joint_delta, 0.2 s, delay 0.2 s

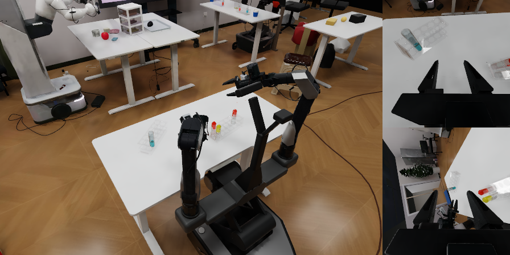R joints 29 83 -66 5 8 83, 334 -133 293, 71 56 -42, -31 -29 -91, 63. L joints -45 87 -32 -19 33 -23, 298 173 146, 84 -7 -53, -8 -100 -1, 56. Camera -539 693 995, 64 -43 -64, -56 -83 0

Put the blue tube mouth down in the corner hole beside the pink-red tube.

R500500500500500500501 L651485521456377586501
